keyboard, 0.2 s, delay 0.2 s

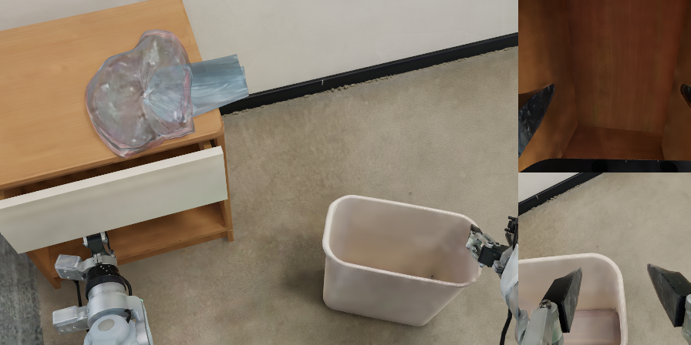R 382 873 433, 8 64 77, 97 11 -20, 59. L -318 998 543, -28 15 95, -5 -99 15, 100. Camera 1135, 0 85 53, 100 0 0

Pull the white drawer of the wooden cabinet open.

L> d13 s44 z2
